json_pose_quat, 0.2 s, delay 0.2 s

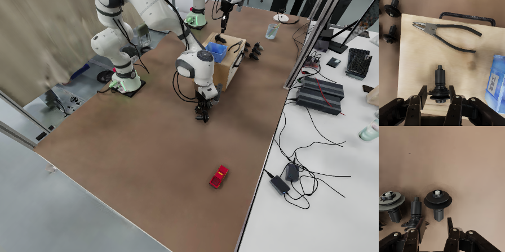R 576 -552 94, 0 0 -100, 22 -98 0, 42. L 464 -28 298, 0 0 -100, 19 -98 0, 42. Camera 845 -1142 858, -29 49 -82, 87 49 -2
{"right": {"position": [0.576, -0.552, 0.094], "rotation": [0.000, 0.994, 0.111, 0.001], "gripper": 0.042}, "left": {"position": [0.464, -0.028, 0.298], "rotation": [0.001, -0.995, -0.097, 0.002], "gripper": 0.042}}

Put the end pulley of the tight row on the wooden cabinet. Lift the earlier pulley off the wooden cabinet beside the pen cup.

{"right": {"position": [0.578, -0.552, 0.076], "rotation": [0.002, 0.994, 0.111, 0.003]}, "left": {"position": [0.467, -0.029, 0.278], "rotation": [-0.002, -0.994, -0.108, -0.003]}}
